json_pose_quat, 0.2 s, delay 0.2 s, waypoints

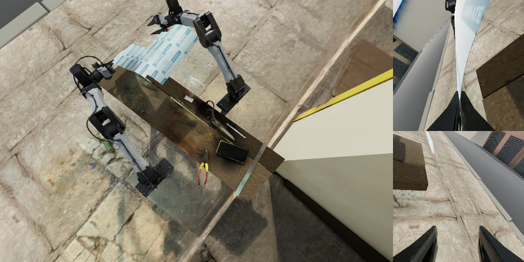R 616 -265 77, 45 87 -21, 84 -32 45, 45. L 595 34 117, 16 -97 -17, -73 0 -69, 3. Camera -110 132 1077, 12 -14 -98, -72 -69 1
{"right": {"position": [0.616, -0.265, 0.077], "rotation": [0.192, -0.551, -0.550, -0.597], "gripper": 0.045}, "left": {"position": [0.595, 0.034, 0.117], "rotation": [0.203, 0.353, -0.677, 0.613], "gripper": 0.003}}

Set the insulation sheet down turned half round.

{"right": {"position": [0.614, -0.199, 0.069], "rotation": [0.216, -0.508, -0.579, -0.600]}, "left": {"position": [0.595, 0.034, 0.118], "rotation": [0.201, 0.352, -0.676, 0.616], "gripper": 0.000}}
